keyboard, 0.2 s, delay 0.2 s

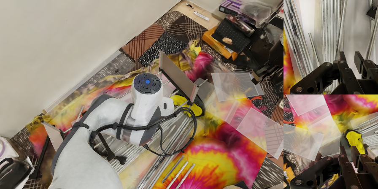R 382 509 305, 1 100 -1, -90 1 -43, 16. L 15 722 221, 1 100 0, -65 0 76, 22. Camera 890, 0 90 44, 100 0 0

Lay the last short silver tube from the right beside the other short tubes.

L> d18 f2 s12 q1
